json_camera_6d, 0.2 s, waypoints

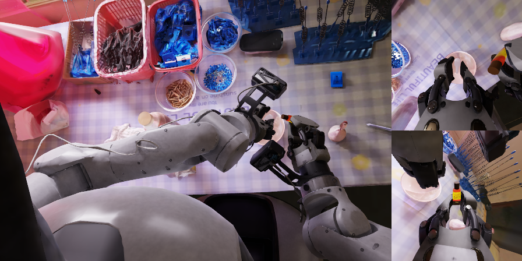R 222 -20 742, -15 -84 53, 43 -54 -73, 18. L 168 -25 801, 54 -18 83, 74 58 -35, 12. Camera 861, -26 -18 -95
{"right": {"position": [0.222, -0.020, 0.742], "rotation": [-0.891, -0.119, -0.439, 0.430, -0.537, -0.726], "gripper": 0.018}, "left": {"position": [0.168, -0.025, 0.801], "rotation": [0.414, -0.798, -0.438, 0.736, 0.577, -0.354], "gripper": 0.012}}

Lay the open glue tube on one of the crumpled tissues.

{"right": {"position": [0.222, -0.020, 0.742], "rotation": [-0.891, -0.119, -0.439, 0.430, -0.536, -0.727], "gripper": 0.000}, "left": {"position": [0.173, -0.023, 0.808], "rotation": [0.443, -0.773, -0.455, 0.730, 0.606, -0.318], "gripper": 0.000}}
